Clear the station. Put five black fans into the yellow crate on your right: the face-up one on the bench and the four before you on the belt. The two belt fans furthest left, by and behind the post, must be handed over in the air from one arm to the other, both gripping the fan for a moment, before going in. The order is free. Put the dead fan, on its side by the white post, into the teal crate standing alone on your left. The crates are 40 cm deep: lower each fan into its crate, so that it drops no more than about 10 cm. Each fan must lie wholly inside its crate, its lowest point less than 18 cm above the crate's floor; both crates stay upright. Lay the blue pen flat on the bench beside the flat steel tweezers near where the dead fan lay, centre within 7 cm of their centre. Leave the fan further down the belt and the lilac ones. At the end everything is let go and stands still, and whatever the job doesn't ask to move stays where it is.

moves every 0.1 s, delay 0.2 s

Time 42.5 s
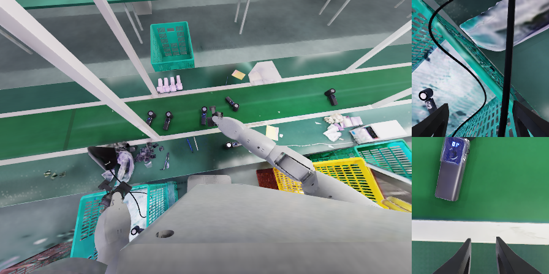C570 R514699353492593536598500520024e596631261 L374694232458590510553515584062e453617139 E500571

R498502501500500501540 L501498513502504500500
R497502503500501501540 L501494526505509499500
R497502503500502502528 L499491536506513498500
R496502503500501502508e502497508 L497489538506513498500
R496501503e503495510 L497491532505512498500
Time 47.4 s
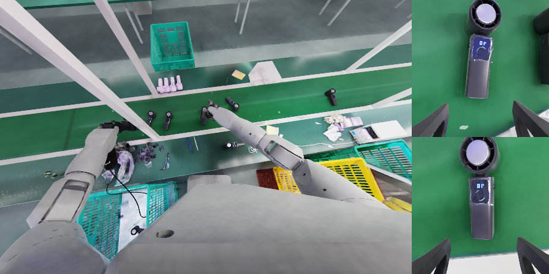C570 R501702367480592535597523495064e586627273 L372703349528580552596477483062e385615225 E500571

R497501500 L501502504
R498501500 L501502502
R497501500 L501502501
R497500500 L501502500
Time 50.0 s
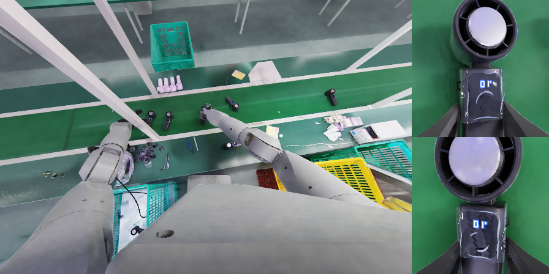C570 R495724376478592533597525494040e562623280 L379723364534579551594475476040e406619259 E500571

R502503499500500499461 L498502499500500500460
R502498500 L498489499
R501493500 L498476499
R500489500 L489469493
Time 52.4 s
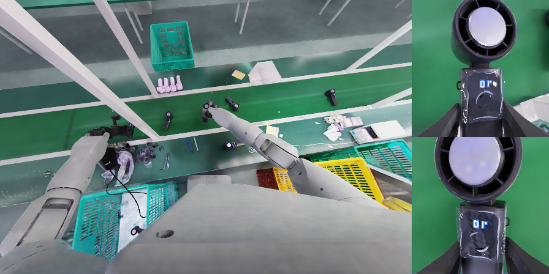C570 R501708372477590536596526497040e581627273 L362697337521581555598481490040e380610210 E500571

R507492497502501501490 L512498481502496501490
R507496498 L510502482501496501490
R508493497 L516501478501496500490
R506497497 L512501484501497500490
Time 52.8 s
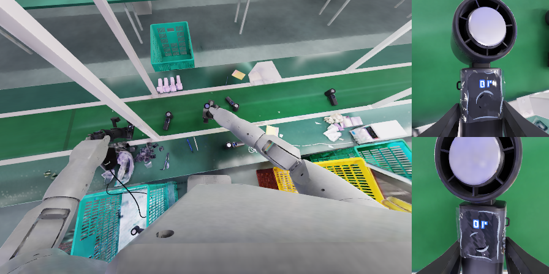C570 R502705371476590538596527497040e583628272 L364694332516580557599484495040e381610203 E500571

R503497499 L509498491
R506495498501500501490 L510499484502496501490
R509489496502500501490 L512494476503492503490e517510464
R513488494502500501490 L521495467503491502490e524512454
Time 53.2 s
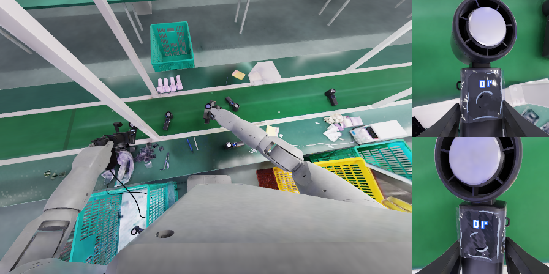C570 R504704370477589538596527497040e587628271 L368695325512580558599485499040e383611194 E500571

R511494496 L522507470500495499490
R510494496502500501490e511505490 L521509469499495500490
R510491495e512505489 L515498473502493502490
R509487493502500501490 L515490471504491503490
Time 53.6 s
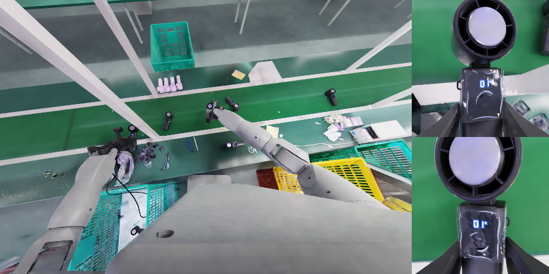C570 R507701368476588540596528497040e592628268 L374694315504580560599489509040e390613180 E500571

R508494494 L517498478503495501490
R510494495502500500490 L517502475502494501490
R511491496 L515498472502493502490
R511487494503500501490 L514493469504491503490
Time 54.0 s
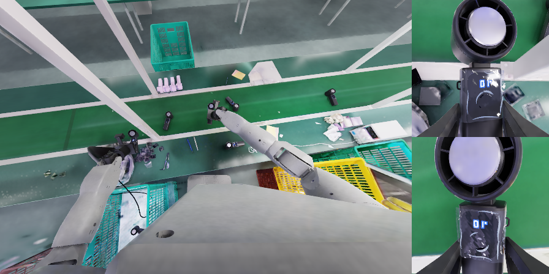C570 R509697366474587541596529498040e596629265 L379692305495578562598492518040e398615169 E500571

R510492497 L516498478503495500490e531508474
R510493496 L514501476502494501490e535509475
R510491495501501501490 L513496474502491503490
R509488494502500502490 L516492472503491503490
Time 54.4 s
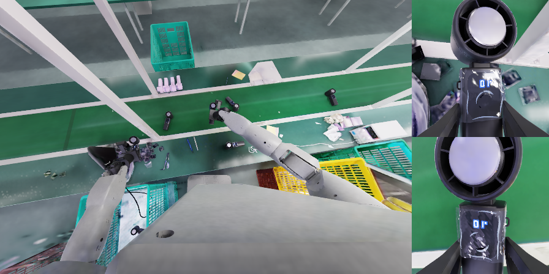C570 R513694364474586544596529499040e601629263 L384692294486577563596495527040e408615158 E500571

R509492496 L515498477502494501490
R509495497 L510500480502495501490e532504482
R507494497502501501490 L507497484502496502490e533505485
R505493497 L508495487503495501490
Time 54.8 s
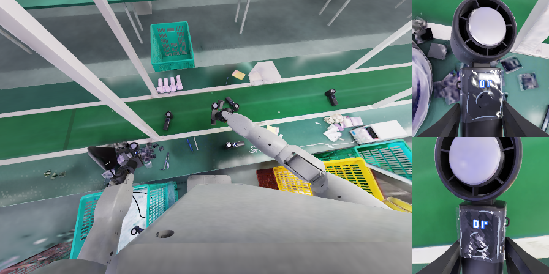C570 R516690362474585545595530499040e605629260 L388691284478576562593498536040e420616149 E500571

R505495498 L510498488502496500490
R505496498 L506499490502497501490
R504496500 L503497494502498501490e522505494
R503496500 L503497495502498501490e525507496
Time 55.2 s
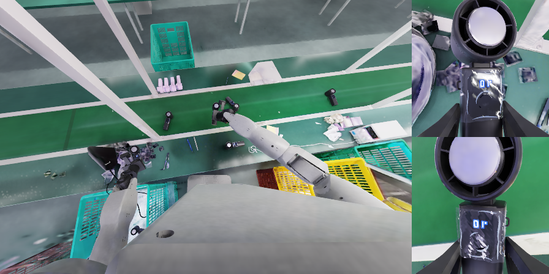C570 R517689360473584546595531499040e608628259 L392690279473574562591499541040e430617144 E500571

R503497499 L504498495502497500490
R503497499501500500490 L506498496
R503497499 L503497496501498501490
R503498500 L501497498e520506499
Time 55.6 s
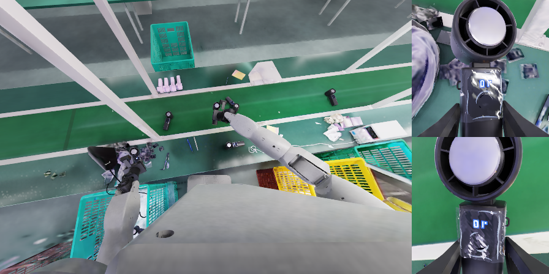C570 R518687360473584546595531499040e609628258 L393690276471573561590499544040e437617142 E500571

R502498501 Le518507501
R502499501
R501499501 L501499504
R501499501 L499498504
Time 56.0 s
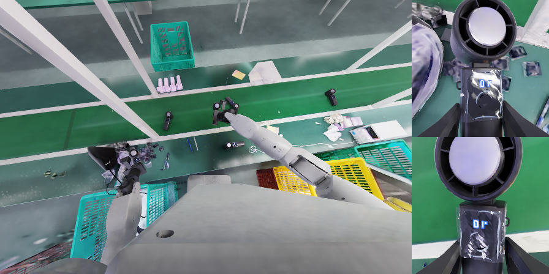C570 R518687359472584547595531500040e609628258 L393689273469573560589501545040e442618141 E500571

R501499501 L499498503
R501499501 L500499502
hold
hold
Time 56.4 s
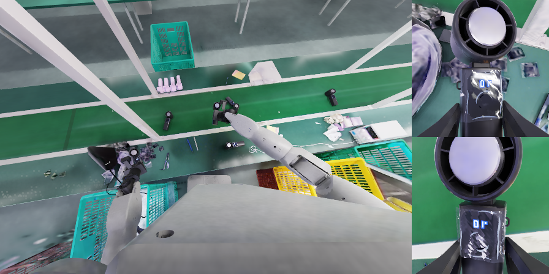C570 R519686360472584547595531500040e610628258 L393689274469573561589500545040e442618142 E500571

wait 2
B502495499
B503490498
B503485497
B504482497
L500502500 B503480497
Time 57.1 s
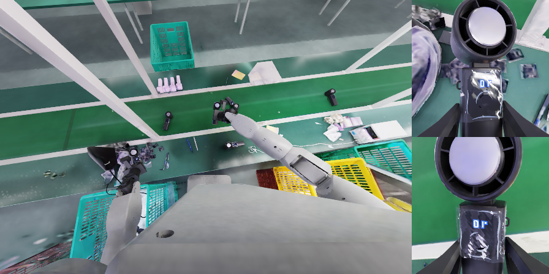C570 R519686360472584547595531500040e610628258 L394688275469573561589500545040e443618142 E500571

B503480497
B502479497
B502479497
B501479497
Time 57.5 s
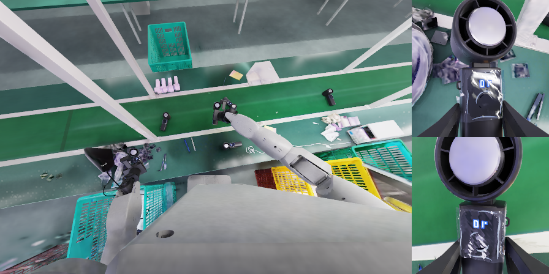C571 R522689356473584547595531499040e613631254 L396691271469573561589500545040e445621138 E500571

B501480497
R500502500 B501480497
R500502500 B501480497
L501502500 B501480496
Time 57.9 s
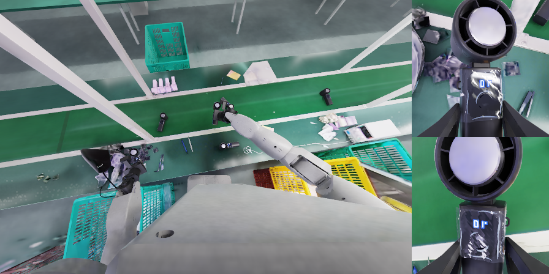C570 R522689360473584547595531498040e611631257 L395691277470573562590500544040e442621143 E500571

B501480496
B501479497
B502479497
B502479497
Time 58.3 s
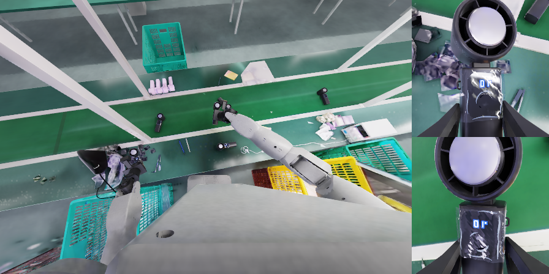C571 R519688358473584547595531499040e609630255 L393690274469573562590500544040e441620140 E500571

B502480497
B501480497
B501480496
B501480496
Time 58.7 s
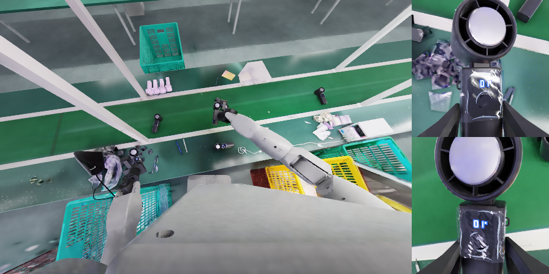C571 R519686360473584548595531498040e608628256 L391689277470573562590500543040e438618143 E500571

B501480497
B502479497
B502479497
B502479497
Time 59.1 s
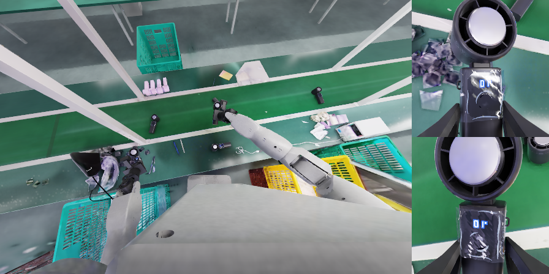C571 R520686355473584547595531498040e610627252 L393688272470573562590500543040e440618138 E500571

B501479497
B501480496
B501480497
B501480497
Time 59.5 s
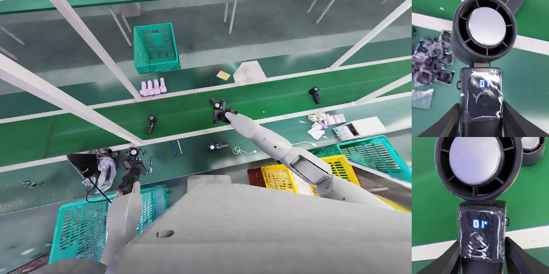C571 R522682360473584547595531498040e611624257 L395685277470573562590500543040e442614144 E500571

B501480497
B502480496
B502480496
B502479497
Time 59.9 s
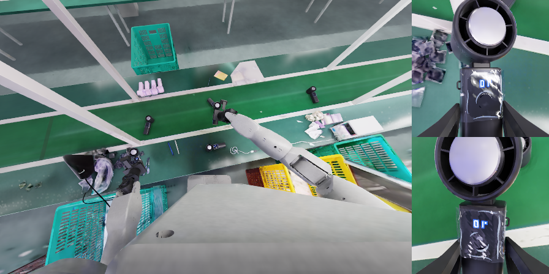C571 R521689355474584548595531497040e609630251 L393691273470573562590500543040e439621139 E500571

B501479497
B501479497
B501479497
B501480497
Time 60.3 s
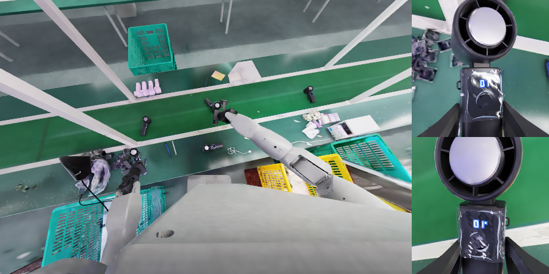C571 R525690355473584547595531499040e614631253 L398692271470573562590500544040e446622138 E500571

B502480497
B502480497
B502480497
B501480496
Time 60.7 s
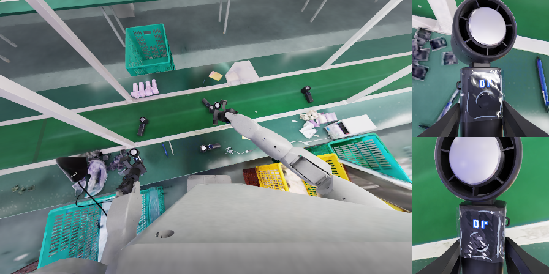C570 R522687358473584547595531498040e611628255 L395689275470573562590500543040e441619141 E500571

B501479496
B501479497
B501479497
B502479497
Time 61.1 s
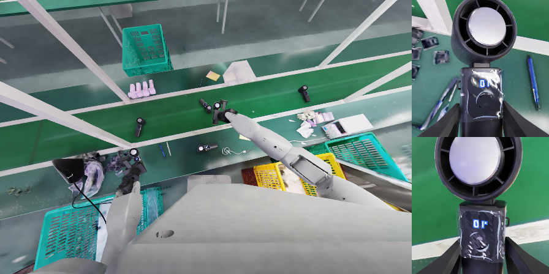C570 R519688358473584547595531499040e609629255 L392690274470573562590500544040e440620141 E500571

B502480497
B502480497
B502480497
B501480496
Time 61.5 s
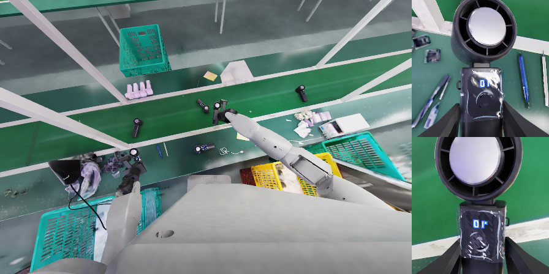C571 R521688357473584547595531498040e611630253 L394691273470573562590500544040e441620140 E500571

B501479496
B501479497
B501479497
B502480497
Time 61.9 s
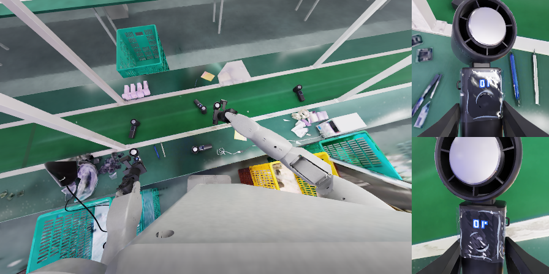C570 R523683360473584547595531498040e612624257 L396685277470573562590500544040e442615143 E500571

B502480497
B502480496
B501480497
B501479497
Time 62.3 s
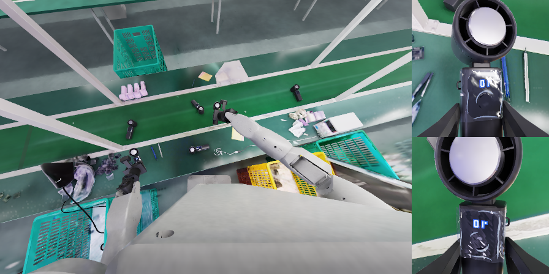C571 R520688358474584548595531497040e608629254 L392690276471573562591500542040e437620142 E500571

B501479497
B501479497
B502479496
B502480497
